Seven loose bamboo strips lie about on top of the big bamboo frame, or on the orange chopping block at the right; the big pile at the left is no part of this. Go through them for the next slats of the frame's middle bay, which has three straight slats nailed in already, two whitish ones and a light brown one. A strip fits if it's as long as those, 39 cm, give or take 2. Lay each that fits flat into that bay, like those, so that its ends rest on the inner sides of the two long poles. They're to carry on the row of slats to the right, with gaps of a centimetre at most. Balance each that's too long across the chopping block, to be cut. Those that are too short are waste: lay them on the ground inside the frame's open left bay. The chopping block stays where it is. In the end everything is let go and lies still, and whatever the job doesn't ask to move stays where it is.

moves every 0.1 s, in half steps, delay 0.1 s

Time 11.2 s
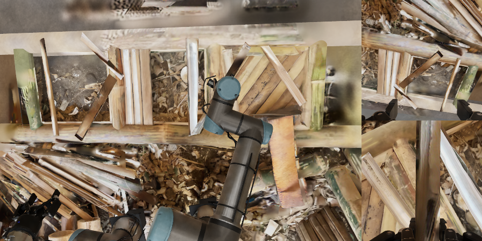C600 R500802250491600499414493550035 L346716163490587548402500480087

R672480395501530506490
R706476350501538508490
R724474312503546508490
R683478339503538508490
R689478306503544508490
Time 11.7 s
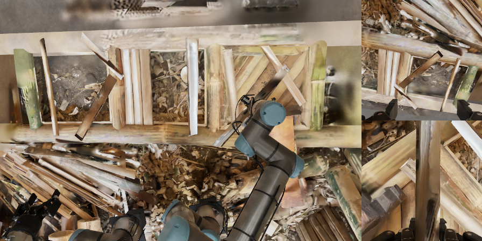C600 R535798227487599503427489568035 L346716163490587548402500480087

R678480283505548507490
R636486323505538507490
R630486304505542507490
R615490296507544507490
R605490283507546505490
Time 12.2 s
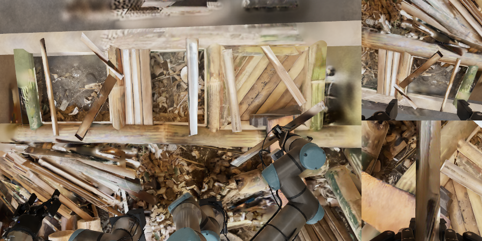C600 R557795202485599508442485580035 L346716163490587548402500480087

R591494283507546505490
R570496297507544505490
R552498324506538503490
R534500358506532503490
R521502398504522501490
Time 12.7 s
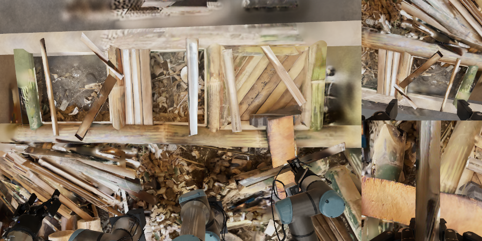C600 R570794172485598514462481591035 L346716163490587548402500480087

R512502434504514501490
R505502463502508502490
R501502480
R499502490
R497502494
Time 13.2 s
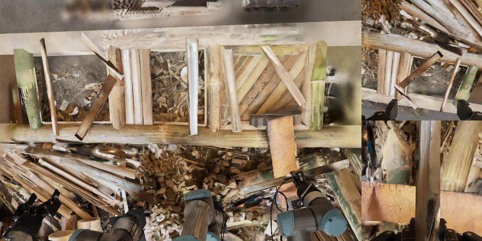C600 R573794162486598517469479593035 L346716163490587548402500480087

R498502498
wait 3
R498512500
R498524500
R498536500
R498544500
